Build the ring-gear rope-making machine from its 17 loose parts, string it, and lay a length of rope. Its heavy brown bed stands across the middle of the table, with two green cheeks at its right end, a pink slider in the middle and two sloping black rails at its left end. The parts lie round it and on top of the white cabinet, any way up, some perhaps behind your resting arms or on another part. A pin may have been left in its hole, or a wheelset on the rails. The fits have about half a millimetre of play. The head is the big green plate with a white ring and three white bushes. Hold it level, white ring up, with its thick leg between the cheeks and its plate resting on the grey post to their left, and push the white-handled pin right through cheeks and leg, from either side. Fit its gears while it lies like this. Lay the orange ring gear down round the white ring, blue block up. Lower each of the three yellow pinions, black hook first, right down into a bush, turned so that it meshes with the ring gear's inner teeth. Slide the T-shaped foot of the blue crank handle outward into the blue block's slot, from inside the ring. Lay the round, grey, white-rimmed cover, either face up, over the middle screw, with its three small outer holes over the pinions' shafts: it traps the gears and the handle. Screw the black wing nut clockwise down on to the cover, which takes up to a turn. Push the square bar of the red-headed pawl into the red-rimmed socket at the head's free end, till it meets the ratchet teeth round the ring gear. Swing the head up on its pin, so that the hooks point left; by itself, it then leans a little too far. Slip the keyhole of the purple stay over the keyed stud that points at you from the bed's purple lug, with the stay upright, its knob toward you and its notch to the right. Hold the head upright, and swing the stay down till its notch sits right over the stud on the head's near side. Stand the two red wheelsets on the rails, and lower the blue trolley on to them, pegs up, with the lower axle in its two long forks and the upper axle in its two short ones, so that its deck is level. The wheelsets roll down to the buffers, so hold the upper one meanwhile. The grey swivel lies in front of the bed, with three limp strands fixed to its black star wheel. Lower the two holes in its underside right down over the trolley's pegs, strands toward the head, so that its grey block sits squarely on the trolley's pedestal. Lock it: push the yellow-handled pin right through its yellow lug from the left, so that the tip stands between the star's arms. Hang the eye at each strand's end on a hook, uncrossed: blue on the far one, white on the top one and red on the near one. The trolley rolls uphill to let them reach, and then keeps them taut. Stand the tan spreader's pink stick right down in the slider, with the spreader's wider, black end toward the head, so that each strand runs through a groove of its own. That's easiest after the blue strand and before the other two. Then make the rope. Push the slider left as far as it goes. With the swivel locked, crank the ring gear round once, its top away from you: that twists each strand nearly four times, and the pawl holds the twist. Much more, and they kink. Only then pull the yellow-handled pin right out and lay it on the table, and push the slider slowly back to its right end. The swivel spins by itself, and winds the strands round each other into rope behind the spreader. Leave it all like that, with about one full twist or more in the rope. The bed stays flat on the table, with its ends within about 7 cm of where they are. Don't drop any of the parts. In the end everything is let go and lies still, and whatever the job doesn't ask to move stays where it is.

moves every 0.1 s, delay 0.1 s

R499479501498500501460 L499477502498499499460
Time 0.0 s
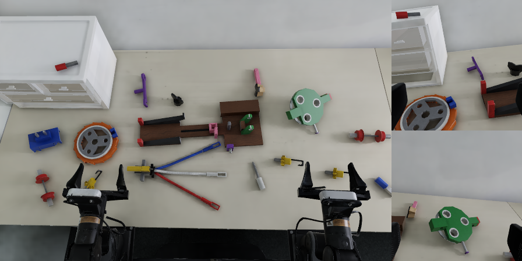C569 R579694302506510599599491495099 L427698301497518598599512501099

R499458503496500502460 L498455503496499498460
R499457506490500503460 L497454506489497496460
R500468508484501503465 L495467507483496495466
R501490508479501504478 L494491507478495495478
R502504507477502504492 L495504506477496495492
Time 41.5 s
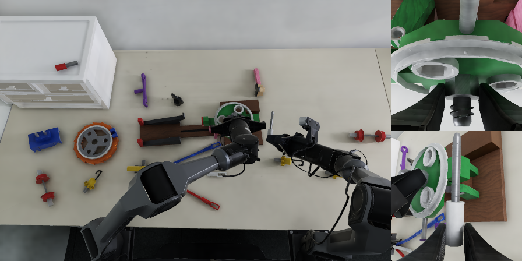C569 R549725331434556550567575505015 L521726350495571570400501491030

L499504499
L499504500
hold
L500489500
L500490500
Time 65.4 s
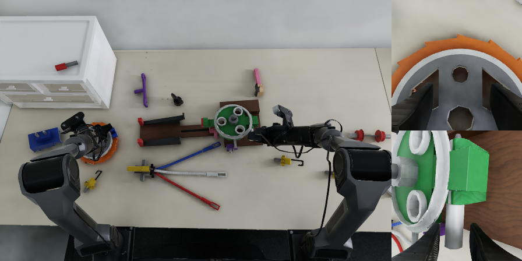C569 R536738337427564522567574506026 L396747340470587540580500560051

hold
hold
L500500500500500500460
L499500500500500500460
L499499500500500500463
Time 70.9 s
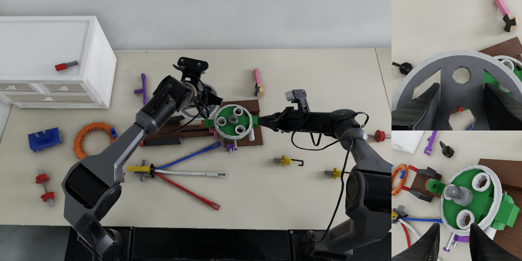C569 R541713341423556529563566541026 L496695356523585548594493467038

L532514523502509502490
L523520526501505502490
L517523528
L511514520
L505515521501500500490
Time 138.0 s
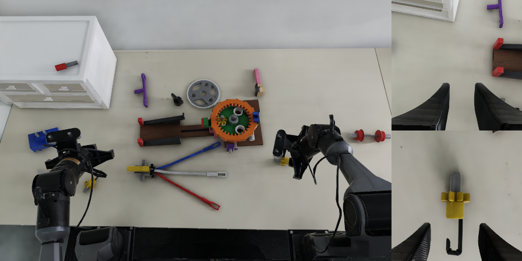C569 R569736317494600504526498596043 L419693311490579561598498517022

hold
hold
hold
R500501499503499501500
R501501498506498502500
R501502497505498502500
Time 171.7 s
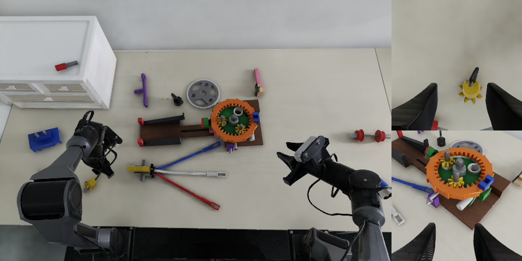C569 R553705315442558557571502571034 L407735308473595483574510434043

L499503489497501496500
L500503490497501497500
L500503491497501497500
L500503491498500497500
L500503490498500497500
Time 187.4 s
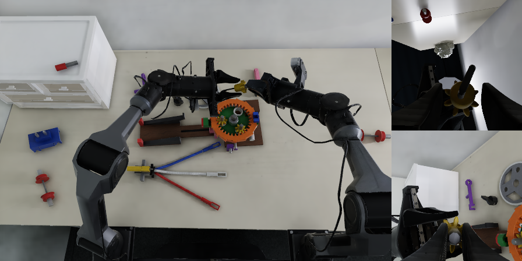C569 R529684355424539552544590497012 L522687355595530514492480598035

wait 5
L489498498
L478494496
L473492491504501504500
L472490487509503508500
R495505497500496493490 L480492484514504512500
R491509495499492487490 L486494483517505514500
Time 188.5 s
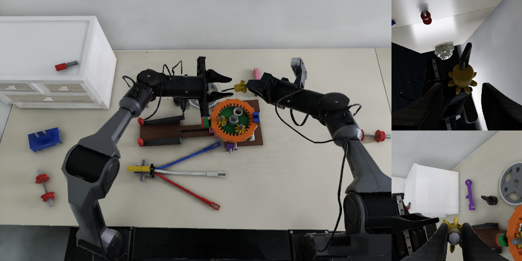C569 R528684355424539552545589497012 L515683353593532515493474596035

R490513495499491481490 L488495485518505515500
R492515495499491479490 L489496487519504515500
R496515498500493478490 L488496488519504515500
R500514501502494477490 L488496489519503515500
R503513504503495477490 L487497491520503515500
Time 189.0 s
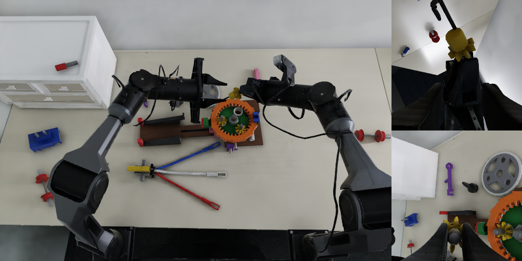C569 R524688353430558542565576505012 L510678346588544518507451587035

R505512506504496477490 L487498491520503515500
R506512509505496478490 L487500491520503515500
R506512510506496478490 L487502491519503516500
R506512510507495478490 L486504491519504516500
R506512510507495478490 L486505492519504516500
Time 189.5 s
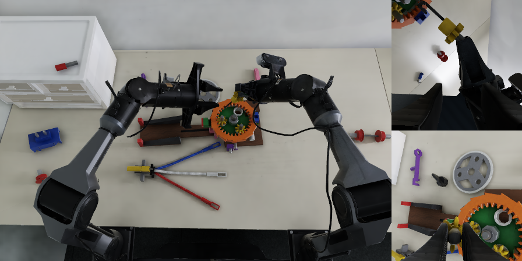C569 R525693354447575539584552516012 L506675341580554527522432570035

R505512509508494479490 L486507492519504516500
R505513509508493479490 L487509492519505516500
R504513509508492479490 L487511491519505516500
R503512510508492480490 L488512491519506517500
R502512510508492480490 L488514491519507517500
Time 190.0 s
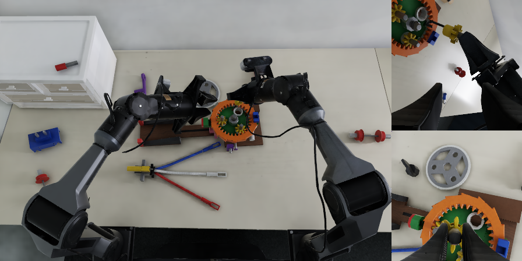C569 R525700356465585540592523530012 L502677336571561535541423549035

R502512510509491480490 L488516491518507517500
R502516509507494486490 L489516491518508516500
R502518508505497492490 L490515492516507514500
R502516506504500497490 L492511494514506511500
R502511504 L492510495513506511500
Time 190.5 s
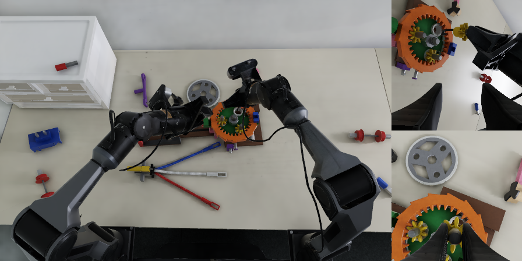C569 R525706358479588543591502541012 L498683331563566541560425527035

R502506503 L492509495513506510500
R501502503 L493508495512506510500
R501501503 L495506498509504507500
R502501502 L495505499509504507500
R502501502 L495505498509504507500
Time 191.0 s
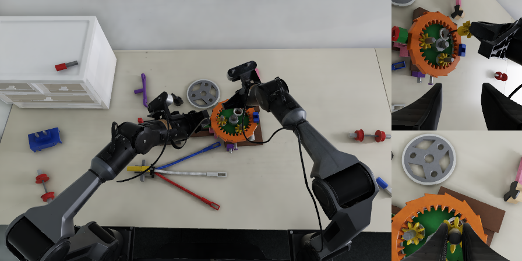C569 R525708359479588543591501541012 L496685327560566545570429512035

R502501502 L495506497510505508500
L495506497510505508500
L496505499508504506500
L497503501505502504500
L497501502504501502500
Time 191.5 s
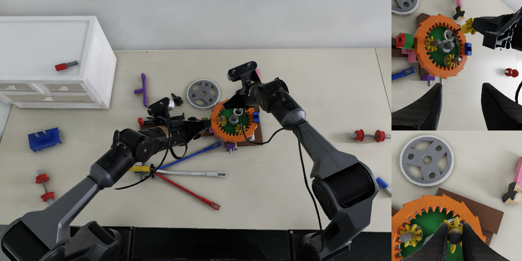C569 R526708359480587545591500541012 L495687325558567547575434502035

L498501502503500501500
L498501503
L499501503
L499501502
L499501502
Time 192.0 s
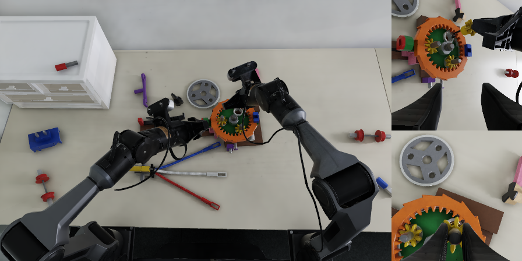C569 R526708359480587545591500541012 L495687326557566549575434500035

hold
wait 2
R500503500
R500507499501499501490
R500510500
R499511500
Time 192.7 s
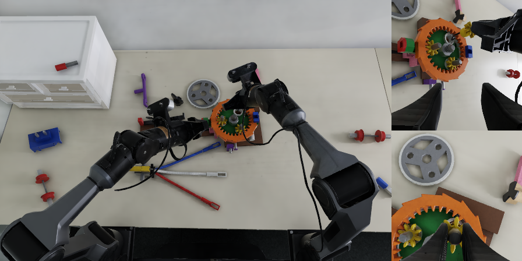C569 R526710359480587545591500541012 L495687326557566549576435499035

R499513501
R499515501
R499513501
R499513501
R499512501
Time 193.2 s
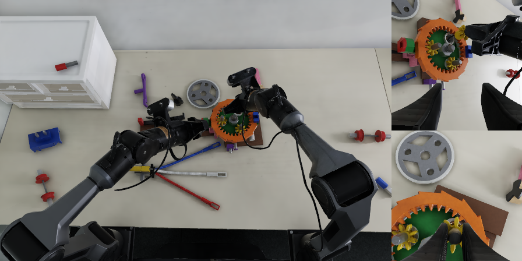C569 R526715359479587546591500541012 L495687326557566549576435499035

R499512500
R499512500
R499511500
R499511501
R499509500
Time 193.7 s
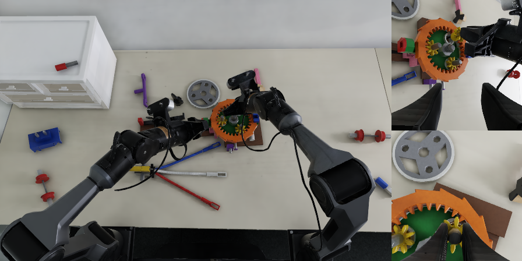C569 R526719359479586546591500541012 L495687326557566549576435499035

R499506500
R499504500
R499502500
R499503500
R499503500
R499502500
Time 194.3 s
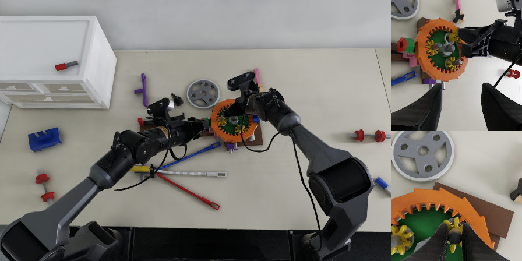C569 R526720359479586546591500541012 L495687326557566549576435499035

hold
hold
hold
R500502500
R500505500499500500490
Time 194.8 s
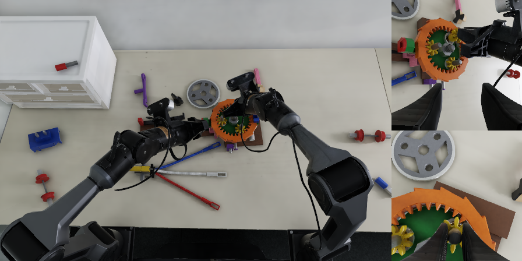C569 R526721359479587545591501542012 L495687326557566549576435499035

R500507501
R500508500
R500508501
R500509501
R500508500
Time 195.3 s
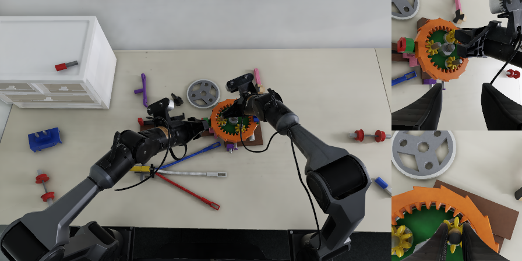C569 R525723359479587545591501542012 L495687326557566549576435499035

R500509500
R500509500
R500505500
R500503500
hold
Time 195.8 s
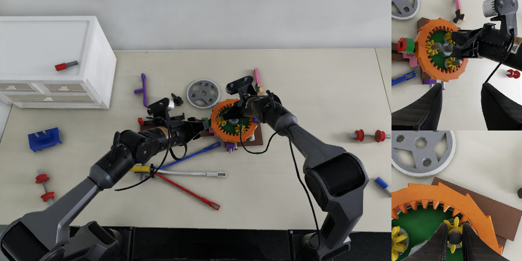C569 R526726359479587544591501542012 L495687326557566549576435499035

hold
hold
R500500500500500500514
R500500500500500500510
R500500500500500500507
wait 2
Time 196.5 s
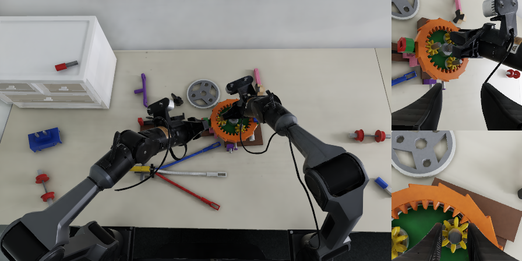C569 R526726359479587545591501542022 L495687326557566549576435499035

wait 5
R503489493
R507479486499500499500
R506480487
R504485492
R502493496
R502496498
R502495498
